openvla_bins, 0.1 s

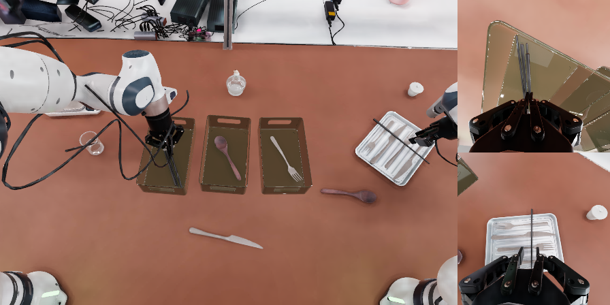R 635 -51 1025, -23 19 96, 76 -58 30, 33. L -200 -5 1033, 11 71 69, 94 -31 17, 5. Camera 961, 2 -45 -89

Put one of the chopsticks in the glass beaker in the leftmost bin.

128 128 128 128 128 128 91 128 128 128 128 128 128 0
